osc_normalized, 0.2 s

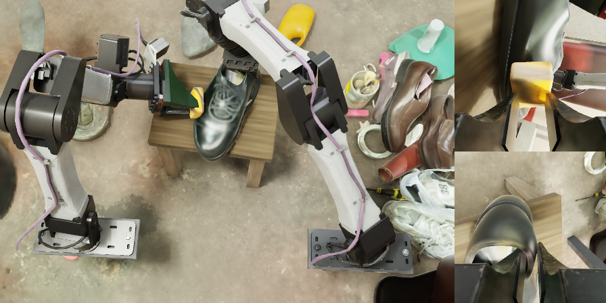R 377 -47 332, 20 -38 -90, -25 -91 33, 13. L 289 81 334, 12 -94 -32, 2 -32 95, 30. Camera -115 -15 1292, 30 2 -95, 5 -100 0

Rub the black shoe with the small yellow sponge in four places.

[0.000, 0.000, 0.000, 0.000, 0.000, 0.000, 1.00, 0.000, 0.000, 0.000, 0.001, -0.004, -0.002, 0.59]
